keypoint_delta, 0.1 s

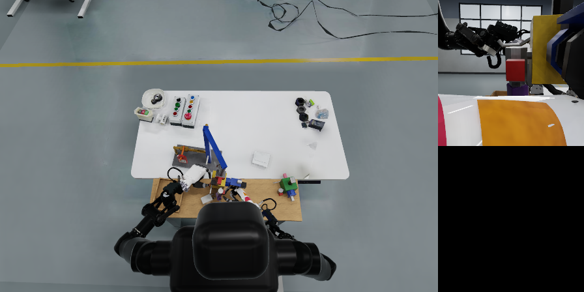R 15 1124 288, -98 -17 6, 6 -2 100, 6, tips -69 119 180, -79 157 198, -69 120 144, -87 119 134, -108 124 126. L -57 1163 371, 72 67 -20, 25 2 97, 29, tips -1 141 171, 5 194 183, 17 144 132, 32 153 122, 53 161 116. Camera 1237, 0 90 44, 100 1 0

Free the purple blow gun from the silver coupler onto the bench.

R500499500500499505500498496 L500500500502500505499500494t500501500i500499500
